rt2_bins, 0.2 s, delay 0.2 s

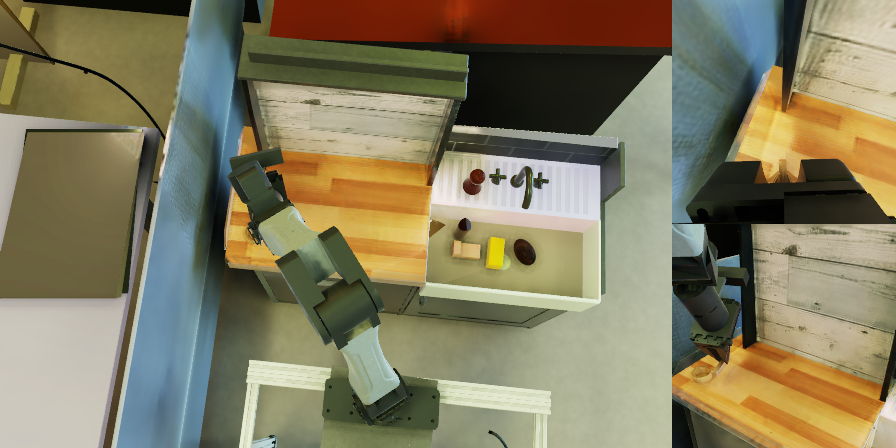R 339 237 129, 52 18 -83, 33 -95 0, 9. Camera -35 76 1418, 27 3 -96, 10 -100 0

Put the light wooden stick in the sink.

0 128 129 128 128 128 128 255
